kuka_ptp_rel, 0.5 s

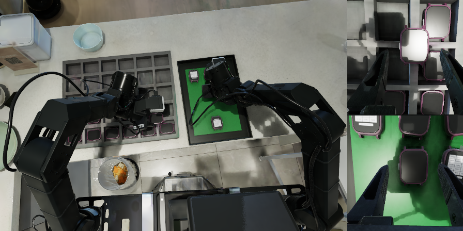R joints 32 131 -75 1 -17 22, 431 -116 54, 49 4 -87, 8 -100 1, 58. L joints -23 119 -61 11 -25 61, 321 121 84, 3 -50 -86, -100 -6 0, 59. Camera 134 56 799, 25 -1 -97, -6 -100 0

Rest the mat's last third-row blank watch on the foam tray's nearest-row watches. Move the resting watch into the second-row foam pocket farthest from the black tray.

R: PTP_REL {A1 -0.01, A2 -0.03, A3 0.05, A4 0.00, A5 0.01, A6 0.00}
R: GRIP(58.1)
L: PTP_REL {A1 0.01, A2 0.37, A3 0.13, A4 -0.51, A5 0.22, A6 -0.08}
L: GRIP(60.4)
